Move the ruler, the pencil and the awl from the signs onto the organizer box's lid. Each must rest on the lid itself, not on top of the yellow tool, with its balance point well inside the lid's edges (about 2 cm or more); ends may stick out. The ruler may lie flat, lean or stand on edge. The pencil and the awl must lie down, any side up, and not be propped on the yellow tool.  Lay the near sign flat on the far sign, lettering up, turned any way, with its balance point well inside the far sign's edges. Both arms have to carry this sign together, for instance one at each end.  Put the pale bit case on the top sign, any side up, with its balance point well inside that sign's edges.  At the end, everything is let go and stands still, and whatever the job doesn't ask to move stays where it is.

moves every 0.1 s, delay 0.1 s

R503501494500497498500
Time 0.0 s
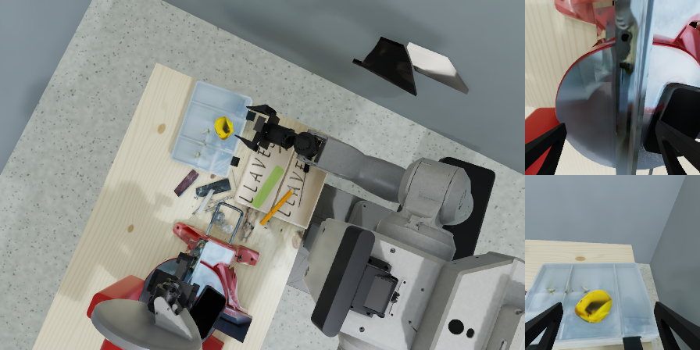C588 R480830302414533537538496592089e626822236 L433833180495600499592504462089e477776081

R506502488501494496500 L503502498
R511503479501489493493 L503502498
R515506472502485491493 L502502498
R517506471502484490492 L501501498
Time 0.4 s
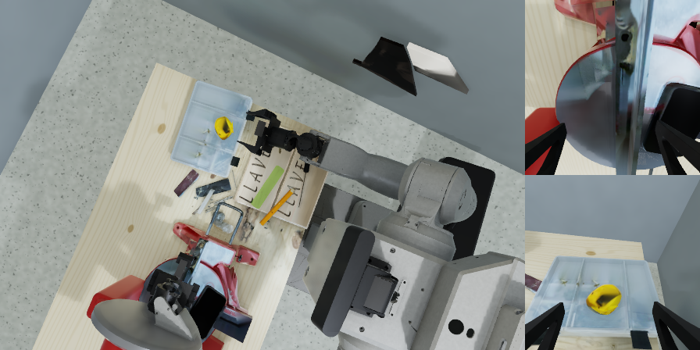C588 R482830294412539525525494597082e631820241 L433833180495600499592504462089e477776081

R517506471502484490500 L501501499
R516504471503484490493
R516505471503485490495
R516505473502485491493
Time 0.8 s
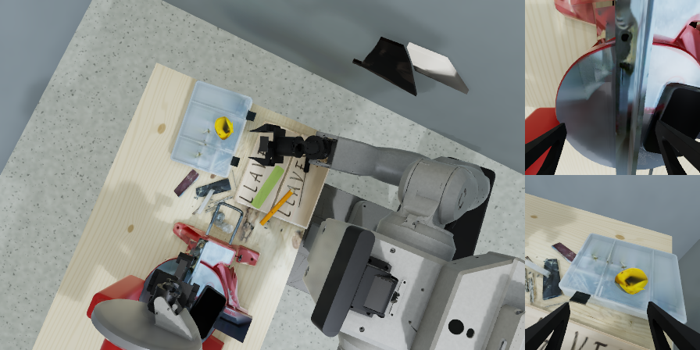C588 R488832281414551506501490600073e640816254 L433833180495600499592504462089e477776081

R516505473502485491495
R515505473503485491493
R515504473502485491495
R515504474502485491493
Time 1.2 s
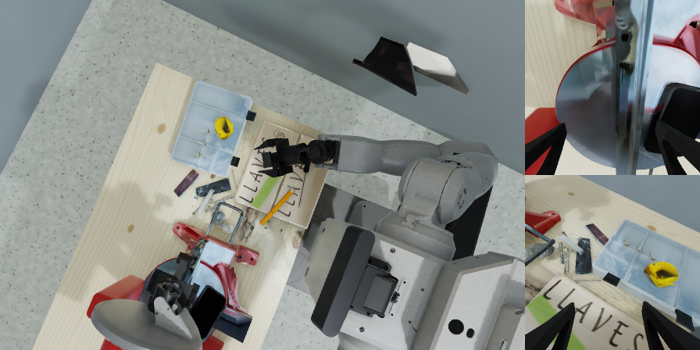C588 R494834269421561489479491597063e644811267 L433833180495600499592504462089e477776081

R514503475503485492500
R514504474503485492493
R512503475503485492495
R512506475502484491493
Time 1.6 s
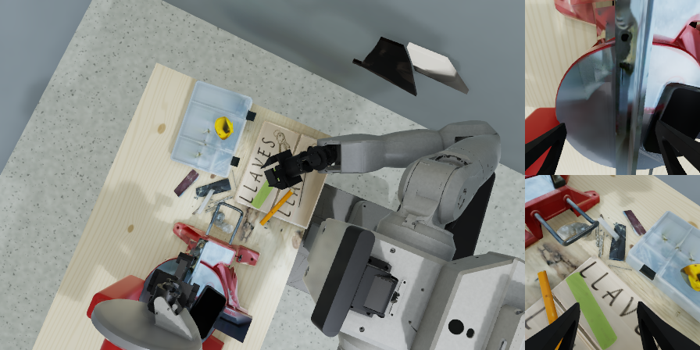C588 R500836257434570474457493590053e643807281 L433833180495600499592504462089e477776081

R511507477503484492495
R510512479503484492494
R510516479503485492500
R509523481503488494500
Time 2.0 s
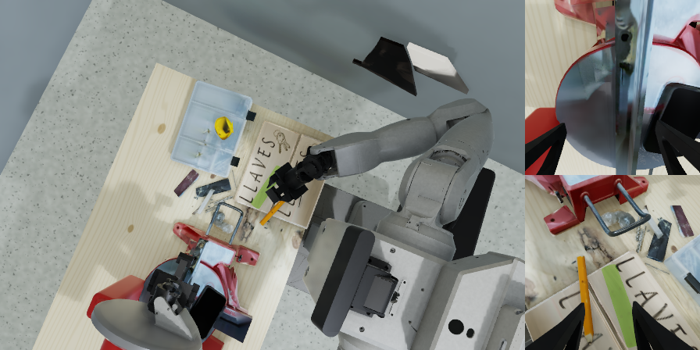C588 R506841244451578461436499577045e637805294 L433833180495600499592504462089e477776081

R509528482503490495500
R508530485502492495500
R506529488501493496500
R500516497501496499500
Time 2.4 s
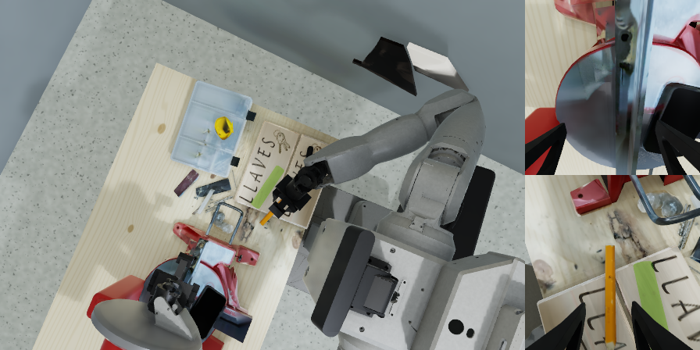C588 R511852236463582456427503568045e632805299 L433833180495600499592504462089e477776081

R498505502
R498500502
R498499501
R499500501
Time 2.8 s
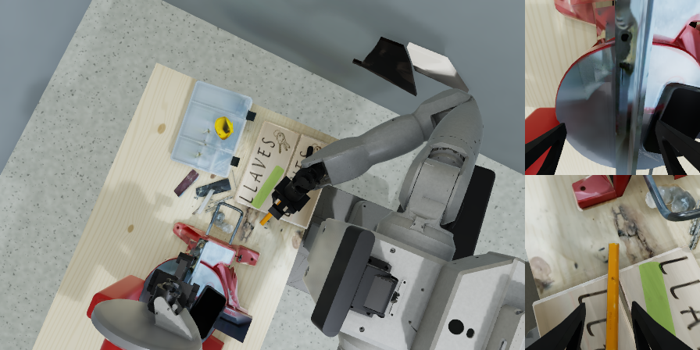C588 R510854237464582456426503568045e631806299 L433833180495600499592504462089e477776081

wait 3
R500503500
R500506499
R500506499
R500507499500501500500
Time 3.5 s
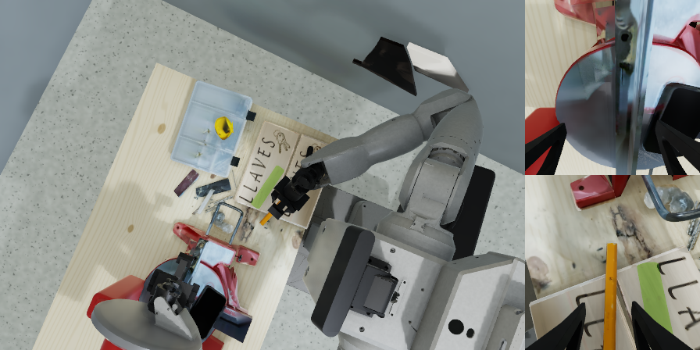C588 R510855237463582457426502567045e631806299 L433833180495600499592504462089e477776081

R500508498
R501507498
R501508497
R501508498e502505490
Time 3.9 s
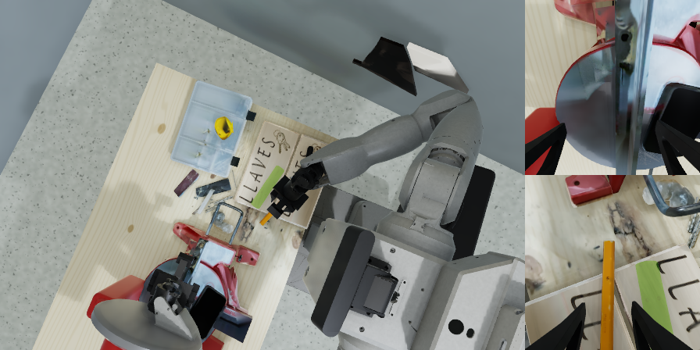C588 R509857238462582457427501568045e631806298 L433833180495600499592504462089e477776081

R501507498e503505489
R502507495499501499500
R501508497
R501508498
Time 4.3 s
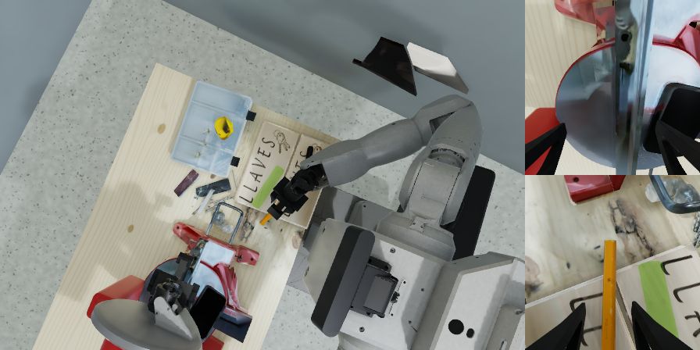C588 R509860237462582458427502568045e632808295 L433833180495600499592504462089e477776081

R501508498
R501508498
R501507497
R501507498e502504490
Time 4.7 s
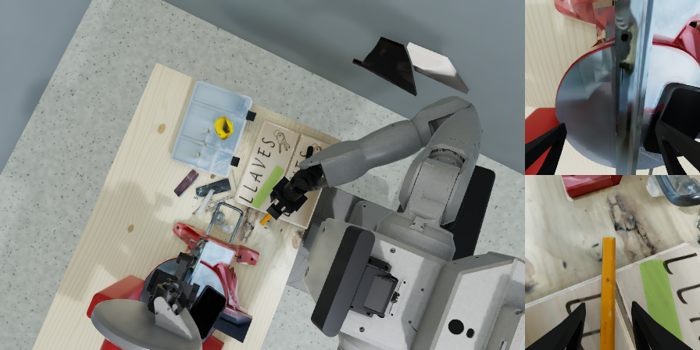C588 R509862237462582458427502568045e632808294 L433833180495600499592504462089e477776081

R500508498e503504489
R502508496
R501507497
R501508498
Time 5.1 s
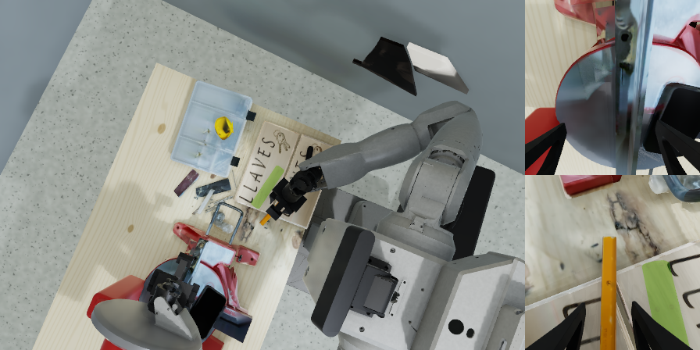C588 R508864236462582458427501568045e632809291 L433833180495600499592504462089e477776081

R501507499
R501507498
R500508497
R500507498e502504490
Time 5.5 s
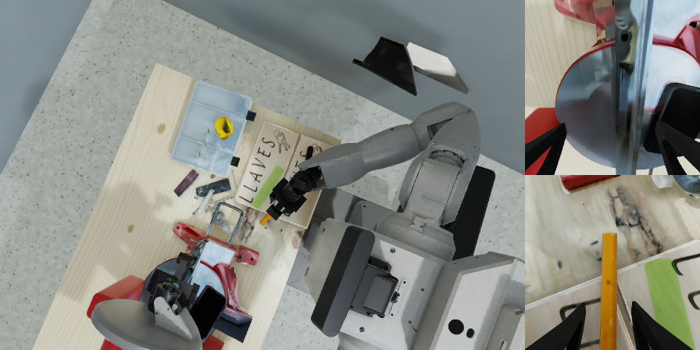C588 R509867236462582458427502568045e632810290 L433833180495600499592504462089e477776081

R500507498e502504488
R500507496
R502508497
R500500500
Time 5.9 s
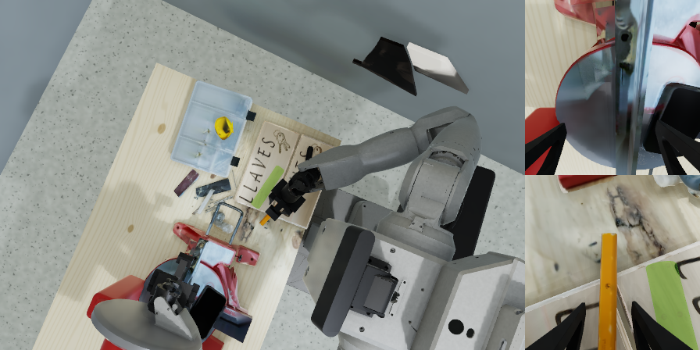C588 R508868236462582457427501568045e632811288 L433833180495600499592504462089e477776081

R500500500500500500500
hold
R501501499
R501500498500501499500
R502499497501502498500
R502499497501501499460
R501500498500500500460
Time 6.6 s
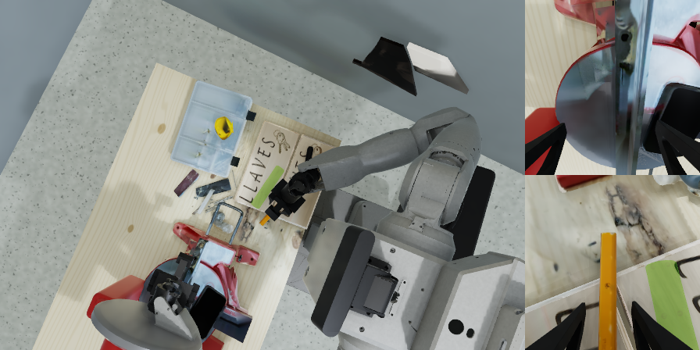C588 R508868235462583458428502569029e632811287 L433833180495600499592504462089e477776081

R500500500500500500471
R501500499500500500488
R501500499500500500488
R500500500500500500488
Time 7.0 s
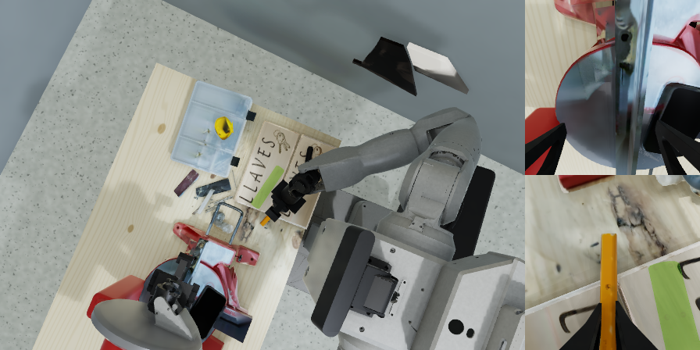C588 R508868235462583458428502569013e632811287 L433833180495600499592504462089e477776081

R501495500
R501490500
R500476499
R500466499e501499500
R499463500e501500499
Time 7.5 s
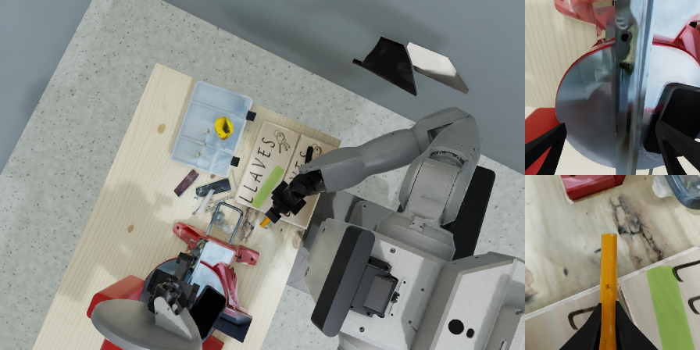C588 R508860234463583458428502569013e632811288 L433833180495600499592504462089e477776081

R499467500
R501482498
R500493499
hold
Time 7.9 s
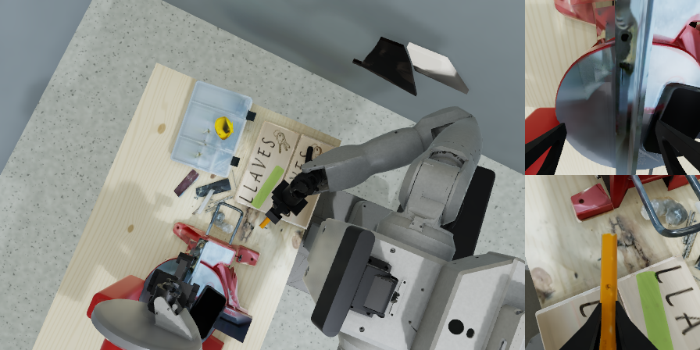C588 R508851234461582458428502569013e632811288 L433833180495600499592504462089e477776081

hold
R496491508
R490481515500501500490
R482477525501502501490
R478478528501503502490
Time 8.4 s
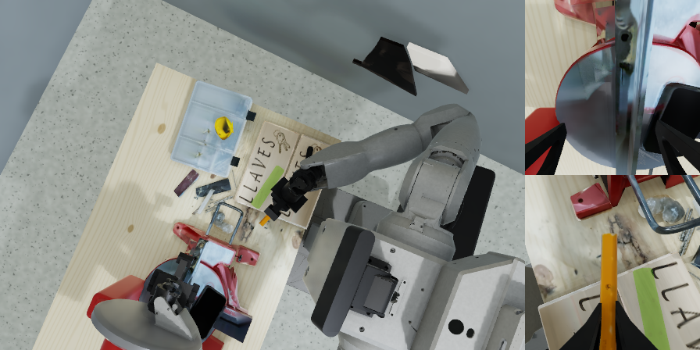C588 R505846239462583458429503570013e630811291 L433833180495600499592504462089e477776081

R479481528e484505506
R487488517e490505499
R484494519500502501490
R482498523
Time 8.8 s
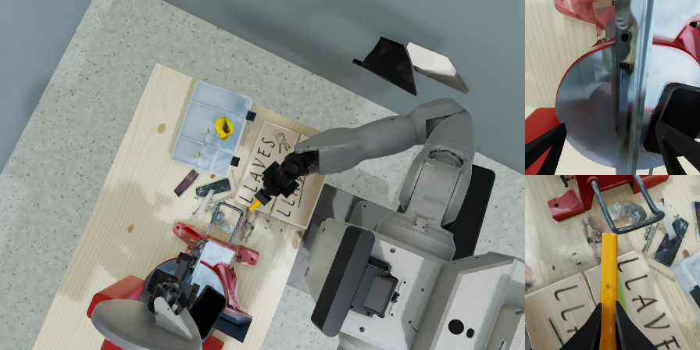C588 R500841248461583460430502571013e624812294 L433833180495600499592504462089e477776081

R478498530500502500490
R482496523501502502490
R484497520500502501490e488505499
R483499524e486506500
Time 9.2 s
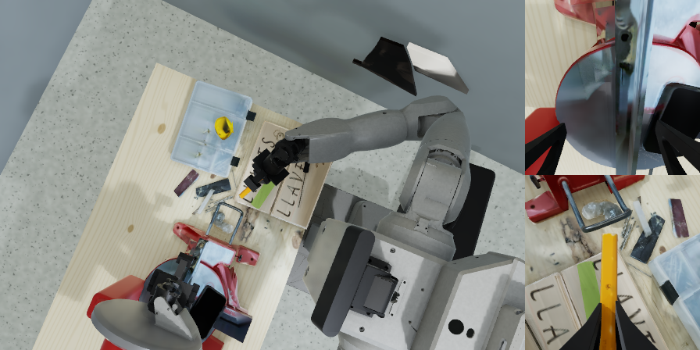C588 R493841258460583460432503573013e619813296 L433833180495600499592504462089e477776081

R478501530500502500490
R481497523501502502490
R483497521501501501490
R482498524500501501490
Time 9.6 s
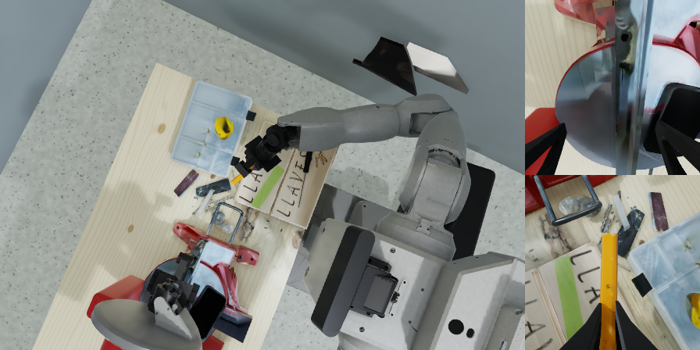C588 R486841268459583462434502575013e614814298 L433833180495600499592504462089e477776081

R477500532500502501490e480504503
R482497523e485505498
R483497521501502501490
R481498520
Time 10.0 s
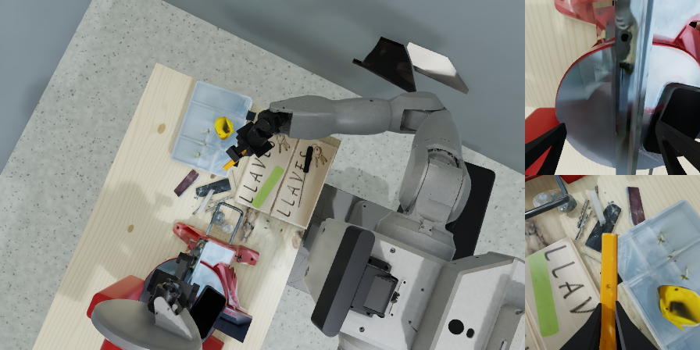C588 R480841278458583463436501576013e608815300 L433833180495600499592504462089e477776081

R478500529500502500490
R483497522
R483496522
R481498525499501501490e481503501
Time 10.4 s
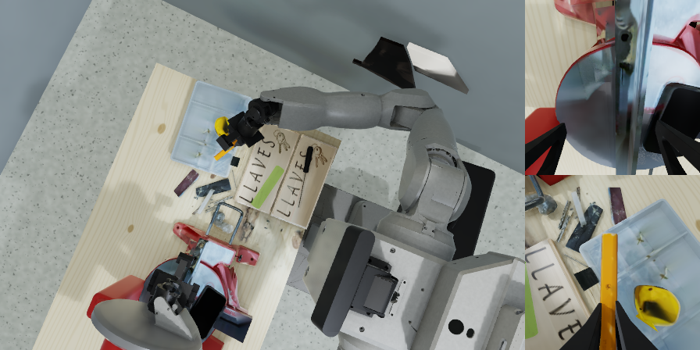C588 R473841286457583463437502577013e602815302 L433833180495600499592504462089e477776081

R478500532e477504501
R483497523501502501490
R482496519500502501490
R481497523
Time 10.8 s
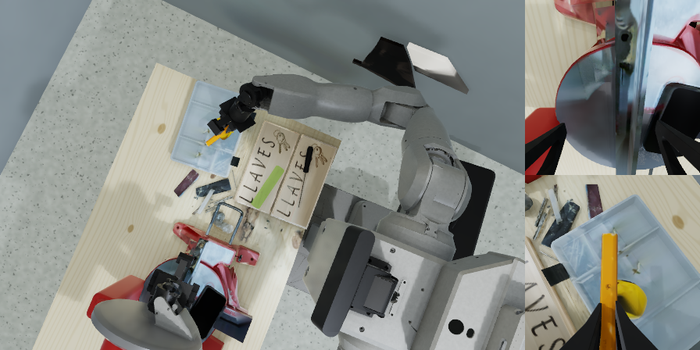C588 R467840297457583465439501579013e595815304 L433833180495600499592504462089e477776081

R478500530500502500490
R483496521
R483495520500501501490
R481497524500501501490e478500501
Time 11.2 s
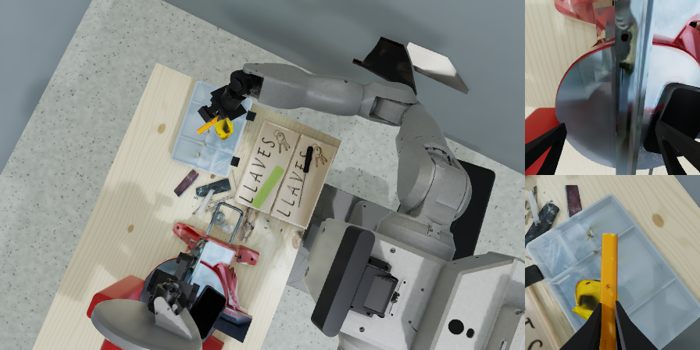C588 R460840306456583465440502580013e588814306 L433833180495600499592504462089e477776081

R478501532e474500502
R482497520500502502490
R483502517
R483512521499501501490
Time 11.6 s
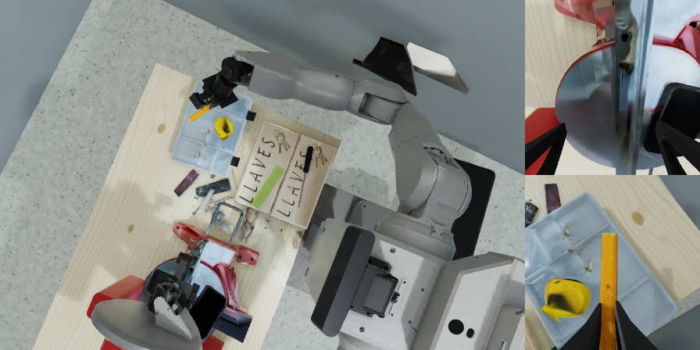C588 R454841316455583467442501582013e581814307 L433833180495600499592504462089e477776081

R486515519
R489516511
R492519505
R495522502
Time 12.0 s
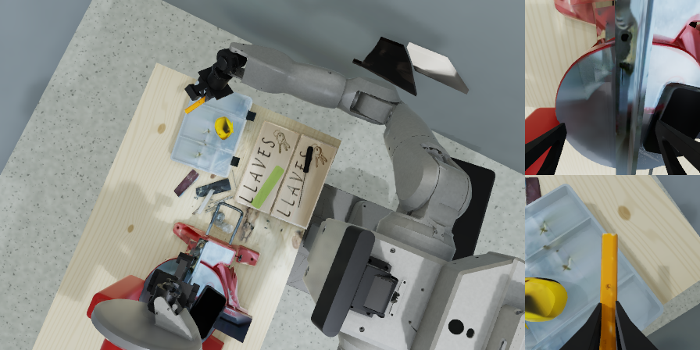C588 R450848323454583467443501582013e577814306 L433833180495600499592504462089e477776081

R497513500
R497510500
R497511501
R497511500
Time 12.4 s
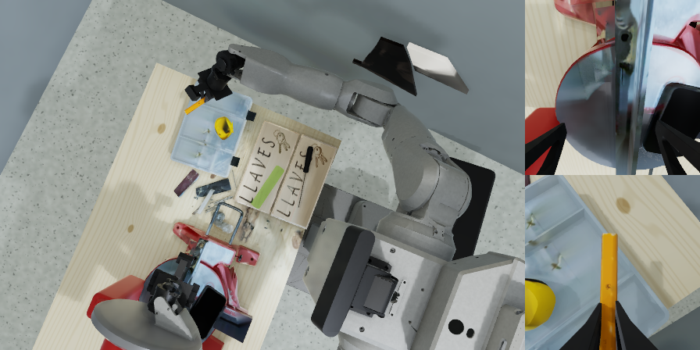C588 R449854324455583467443502582013e576815305 L433833180495600499592504462089e477776081

R498508498
R498506499
R498506499
R498507499
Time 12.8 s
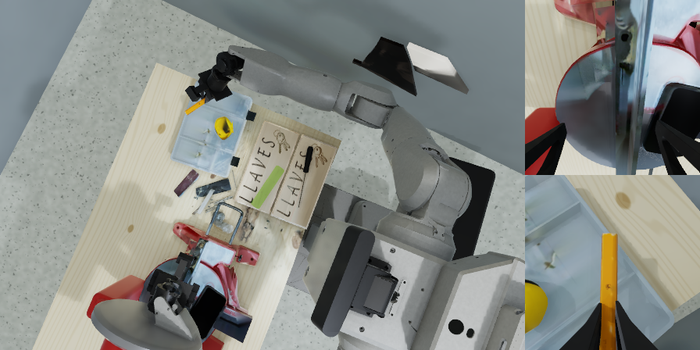C588 R449857324455583466443502582013e575815304 L433833180495600499592504462089e477776081

R498505498
R499505498
R499504499
R499503499500500500520
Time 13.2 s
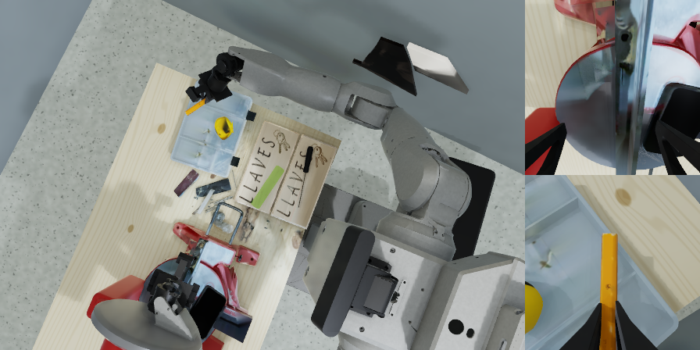C588 R449859324455582466443502582013e575815304 L433833180495600499592504462089e477776081

R499502499500500500520
R499501499500500500517
R498500499
R499500499
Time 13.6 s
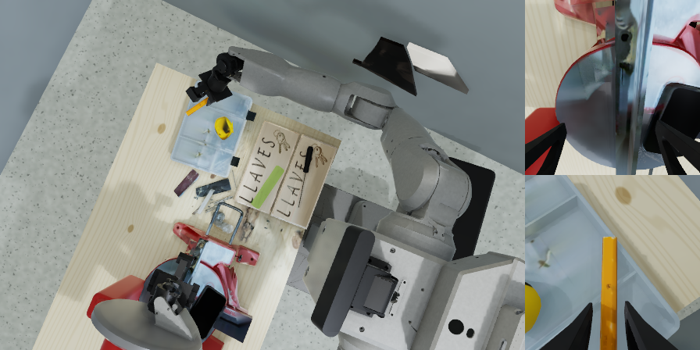C588 R449860324455583466443503582031e575816303 L433833180495600499592504462089e477776081

R498500499
R499500499
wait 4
R502487498501499500500
R504475497502498499500
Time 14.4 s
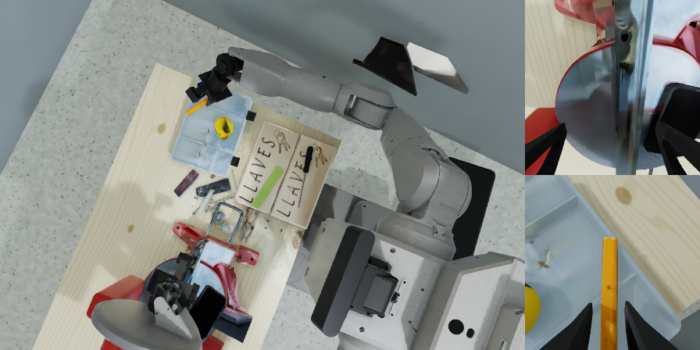C588 R449859323455583467443502582031e576815304 L433833180495600499592504462089e477776081

R517463490503495498500
R530458488506493497500
R546472481508490496500
R557492474509487494500
